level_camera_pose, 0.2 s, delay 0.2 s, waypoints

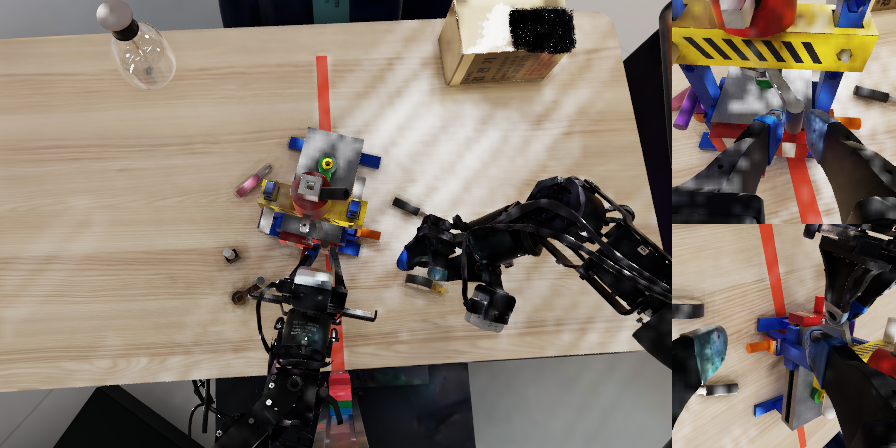R 110 605 77, -63 75 -19, -77 -62 13, 50. L -11 643 109, 17 33 93, 98 0 -18, 15. Camera 750, 1 98 22, 100 -1 0
R527651269437575481423438513050 L497661277517533593598500482015

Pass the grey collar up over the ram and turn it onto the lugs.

R527651269437575481423438514051 L498661278527533590596500471014
